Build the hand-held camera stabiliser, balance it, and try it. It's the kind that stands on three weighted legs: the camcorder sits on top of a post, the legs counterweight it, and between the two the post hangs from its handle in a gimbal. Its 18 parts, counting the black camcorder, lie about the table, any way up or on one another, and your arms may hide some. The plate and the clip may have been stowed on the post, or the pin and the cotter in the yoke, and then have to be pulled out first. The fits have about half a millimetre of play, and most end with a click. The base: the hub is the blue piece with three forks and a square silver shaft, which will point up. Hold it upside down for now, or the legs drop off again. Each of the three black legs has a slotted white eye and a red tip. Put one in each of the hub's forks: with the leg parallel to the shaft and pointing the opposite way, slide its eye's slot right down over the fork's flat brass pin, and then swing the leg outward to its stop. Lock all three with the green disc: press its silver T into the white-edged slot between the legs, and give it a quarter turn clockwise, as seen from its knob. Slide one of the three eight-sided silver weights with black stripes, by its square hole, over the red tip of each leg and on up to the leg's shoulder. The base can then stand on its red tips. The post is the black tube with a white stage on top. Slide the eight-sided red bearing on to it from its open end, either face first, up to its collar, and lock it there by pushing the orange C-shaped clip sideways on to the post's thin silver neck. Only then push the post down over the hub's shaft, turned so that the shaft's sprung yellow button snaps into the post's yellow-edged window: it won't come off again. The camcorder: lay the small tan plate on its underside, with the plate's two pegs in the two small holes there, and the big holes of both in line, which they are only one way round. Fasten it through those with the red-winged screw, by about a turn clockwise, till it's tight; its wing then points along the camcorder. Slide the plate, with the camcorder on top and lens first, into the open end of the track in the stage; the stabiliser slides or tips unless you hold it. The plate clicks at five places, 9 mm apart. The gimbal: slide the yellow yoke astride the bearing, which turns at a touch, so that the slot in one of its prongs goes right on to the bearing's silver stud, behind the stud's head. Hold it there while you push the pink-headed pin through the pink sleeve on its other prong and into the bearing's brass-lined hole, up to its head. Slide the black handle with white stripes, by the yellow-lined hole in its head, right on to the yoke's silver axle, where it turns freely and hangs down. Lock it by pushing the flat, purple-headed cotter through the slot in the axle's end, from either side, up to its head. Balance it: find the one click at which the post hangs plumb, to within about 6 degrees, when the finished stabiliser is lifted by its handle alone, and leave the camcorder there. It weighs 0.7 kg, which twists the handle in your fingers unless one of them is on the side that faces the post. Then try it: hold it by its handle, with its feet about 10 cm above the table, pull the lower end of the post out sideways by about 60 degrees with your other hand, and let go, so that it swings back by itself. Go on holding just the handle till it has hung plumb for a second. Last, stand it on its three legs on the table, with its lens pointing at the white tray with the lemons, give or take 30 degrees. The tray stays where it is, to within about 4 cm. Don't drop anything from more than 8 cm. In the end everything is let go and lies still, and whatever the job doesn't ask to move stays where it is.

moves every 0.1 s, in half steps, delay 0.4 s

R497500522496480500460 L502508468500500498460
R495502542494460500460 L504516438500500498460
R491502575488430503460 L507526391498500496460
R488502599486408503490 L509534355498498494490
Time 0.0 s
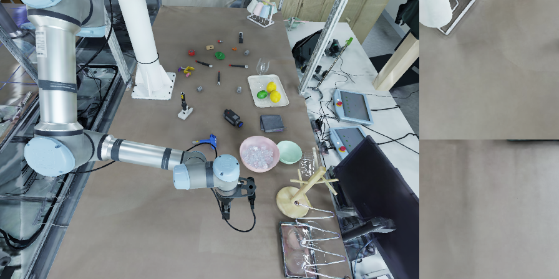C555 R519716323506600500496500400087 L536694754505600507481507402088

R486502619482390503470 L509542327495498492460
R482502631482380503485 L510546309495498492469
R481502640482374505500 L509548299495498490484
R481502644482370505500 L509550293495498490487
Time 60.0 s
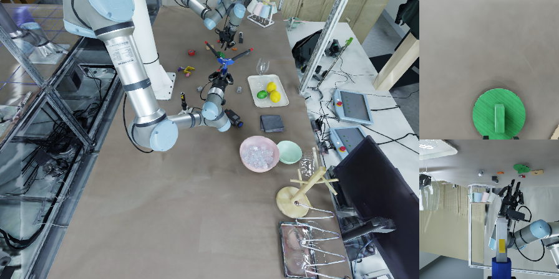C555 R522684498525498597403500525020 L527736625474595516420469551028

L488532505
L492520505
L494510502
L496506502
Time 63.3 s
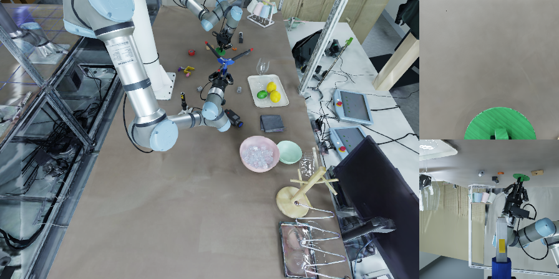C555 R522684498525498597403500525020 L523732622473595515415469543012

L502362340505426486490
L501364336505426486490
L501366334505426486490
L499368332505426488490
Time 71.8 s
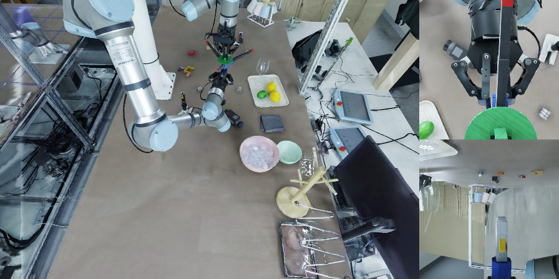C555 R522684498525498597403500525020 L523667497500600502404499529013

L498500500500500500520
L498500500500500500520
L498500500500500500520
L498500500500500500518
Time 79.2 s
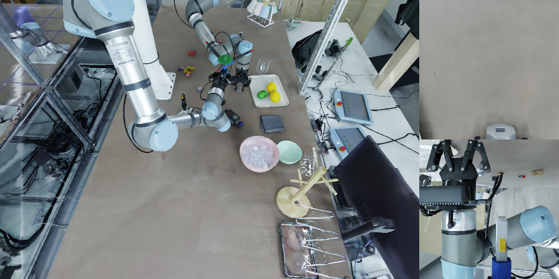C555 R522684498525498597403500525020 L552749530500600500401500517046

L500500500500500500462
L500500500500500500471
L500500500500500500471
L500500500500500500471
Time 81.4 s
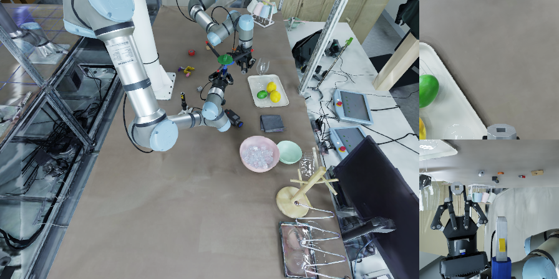C555 R522684498525498597403500525020 L559711538514599502417510554029

L538314403525568478490
L533324394525564480490
L529350396523554482490
L526370400521546485490
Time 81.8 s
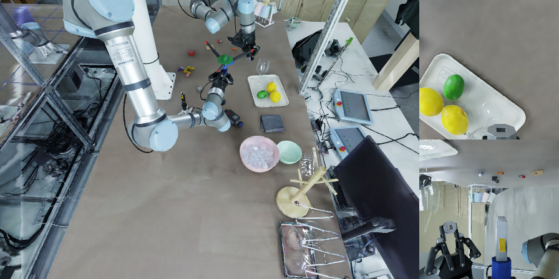C555 R522684498525498597403500525020 L564687533525597505440512579029

L520394409519538489490
L515414417515530491490
L499440430512524493490
L488460441510518495490
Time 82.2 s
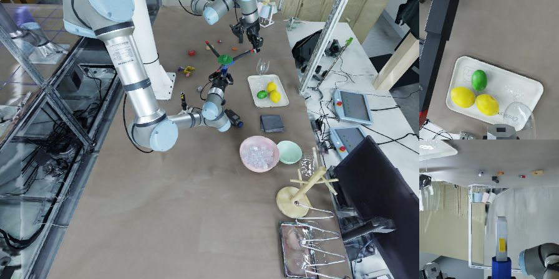C555 R522684498525498597403500525020 L568667520535594506463507593029

L475482458506512496490
L466496470504506498490
L471502482
L477504489
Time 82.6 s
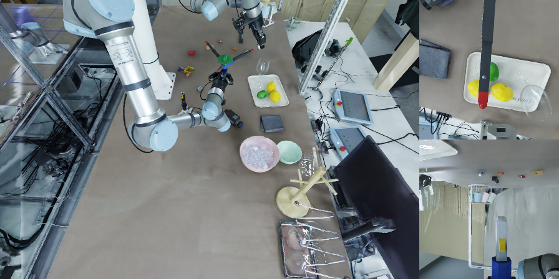C555 R522684498525498597403500525020 L570657511539592508475503597029

L486500493
L492500497
hold
hold
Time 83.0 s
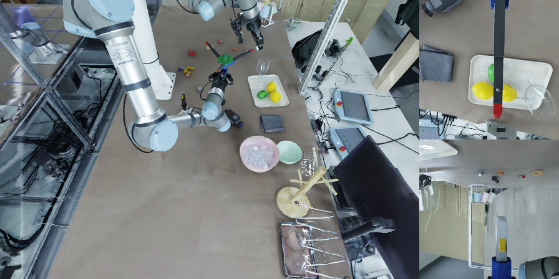C555 R522684498525498597403500525020 L566657508540591508478501597029

hold
L504498502
L504500502
L504500502
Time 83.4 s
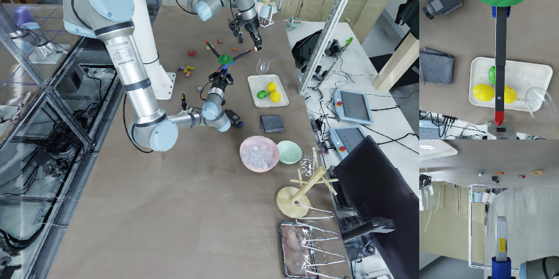C555 R522684498525498597403500525020 L565657507540591508478501597029

L504500502
L504500502
hold
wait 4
L498500498
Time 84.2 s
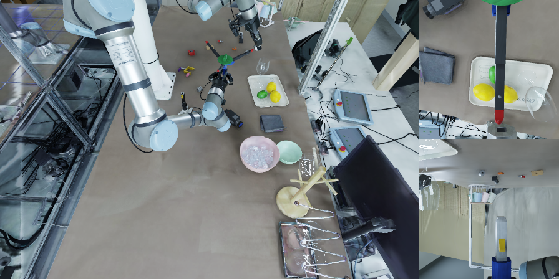C555 R522684498525498597403500525020 L565657507540591508478501597029

L496500496502502500490
L496500494
L493500492
L492502493502502498490
L492504495
L490504495
L490504497
L484506495
L480510495
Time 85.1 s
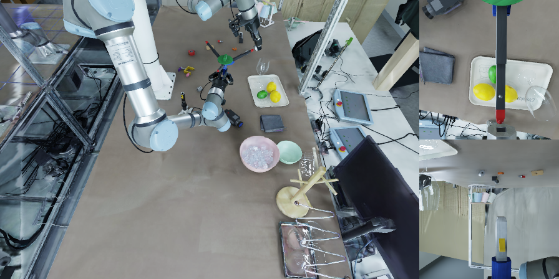C555 R522684498525498597403500525020 L565657507540591509478500598029

L476514496
L472518496
L478514497
L476514498
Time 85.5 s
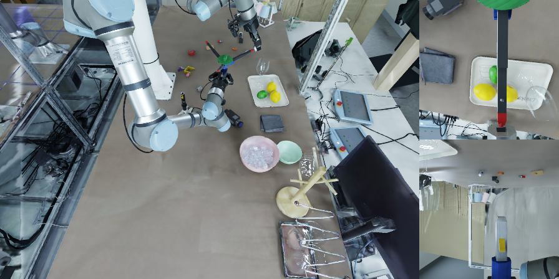C555 R522684498525498597403500525020 L564657506541591508479501598029

L474516496
L480514497
L478514497
L476514498
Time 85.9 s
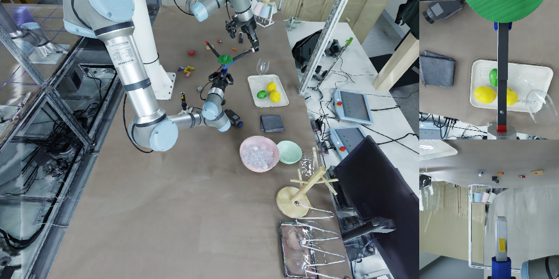C555 R522684498525498597403500525020 L561658505541591508479501598029

L480512497
L478514497
L476516496
L478514497
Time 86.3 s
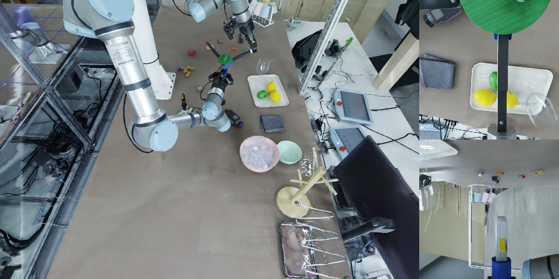C555 R522684498525498597403500525020 L559659505541591508479501598029

L474516496
L472516496
L478514495
L476514496
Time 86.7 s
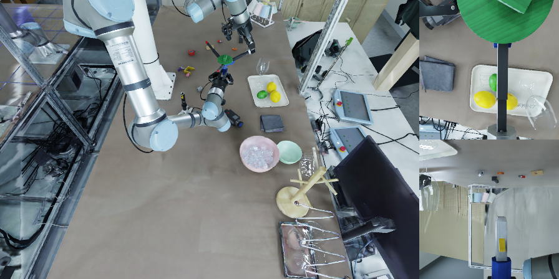C555 R522684498525498597403500525020 L557660504541591509479501598029

L474516496
L474516496
L476514496
L480512497
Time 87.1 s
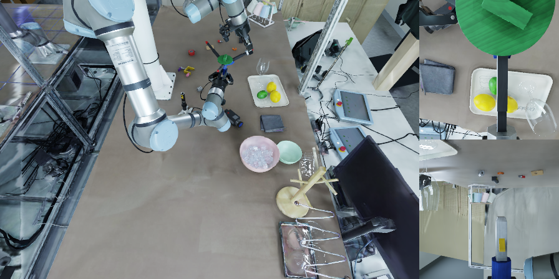C555 R522684498525498597403500525020 L554661504541591509479500598029

L484510497
L488510499
L490508499
L492508501
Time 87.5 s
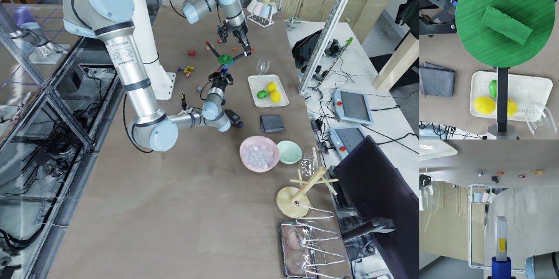C555 R522684498525498597403500525020 L552662503541591509479500598029

L494506500
L494506500
L496504500
hold
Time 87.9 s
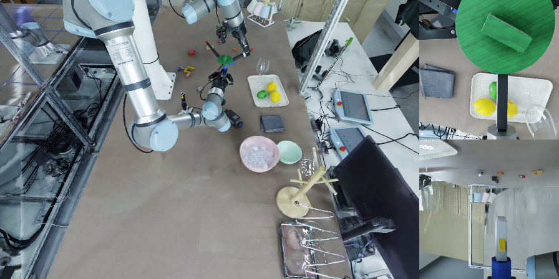C555 R522684498525498597403500525020 L551663503541591509479501598029

hold
L498502500500502502517
L498502500500502502517
L500502500500502502517
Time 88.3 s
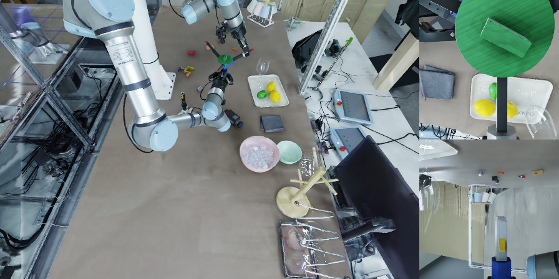C555 R522684498525498597403500525020 L550663503541591509479501598029

L500502500500500502517
L500500500500500500517
hold
hold
